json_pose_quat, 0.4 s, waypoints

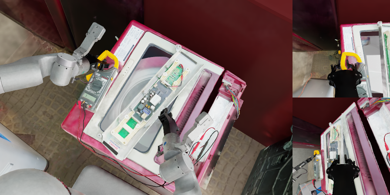R 463 -57 58, 67 42 -62, -12 -76 -64, 20. L 522 261 56, 58 0 -82, 0 -100 0, 25. Camera 180 -137 1134, 26 16 -95, 49 -87 -1
{"right": {"position": [0.463, -0.057, 0.058], "rotation": [0.300, -0.882, 0.177, -0.317], "gripper": 0.020}, "left": {"position": [0.522, 0.261, 0.056], "rotation": [0.002, 0.953, 0.001, 0.302], "gripper": 0.025}}

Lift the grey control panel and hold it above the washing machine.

{"right": {"position": [0.471, -0.048, 0.039], "rotation": [0.301, -0.882, 0.178, -0.316], "gripper": 0.021}, "left": {"position": [0.530, 0.289, 0.051], "rotation": [0.003, 0.952, -0.008, 0.307], "gripper": 0.000}}
